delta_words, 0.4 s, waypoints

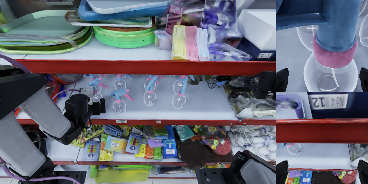R 362 253 275, -5 55 83, 100 4 3, 90. L -214 500 409, 2 39 92, 100 1 -2, 89. Camera 558, 0 74 68, 100 -1 0

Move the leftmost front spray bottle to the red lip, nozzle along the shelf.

R right 0 L right 6 up 5 away 6 tipaway 1 cw 2 open 1
